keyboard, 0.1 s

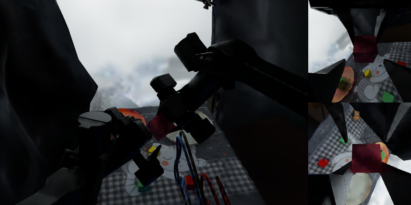R 32 408 447, -51 85 14, -61 -47 64, 44. L -17 420 414, 56 29 78, 62 48 -63, 77. Camera 624, 0 61 79, 100 0 0

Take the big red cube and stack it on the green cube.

R> x5 L> d3 f2 w4 x1
